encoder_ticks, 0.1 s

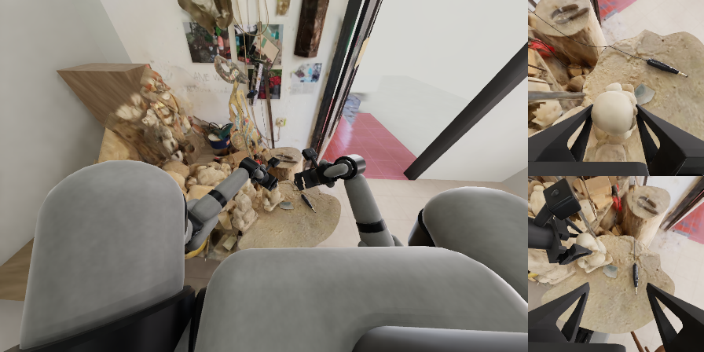R joints 5 19 -7 -140 38 90 19, 486 -120 248, 55 21 -81, 34 -94 0, 89. L joints -19 18 -33 -95 14 57 -19, 567 19 138, 37 -43 -83, -71 -71 5, 63. Torso joints 630. Base. Camera 63 60 709, 70 -1 -72, -1 -100 0
2111,2264,1967,450,2480,3067,2268,89,1831,2258,1667,973,2202,2701,1830,63,630,0,0,2048

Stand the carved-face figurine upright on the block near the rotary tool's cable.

2111,2264,1967,450,2480,3067,2268,89,1816,2208,1684,1031,2189,2701,1840,22,630,0,0,2048
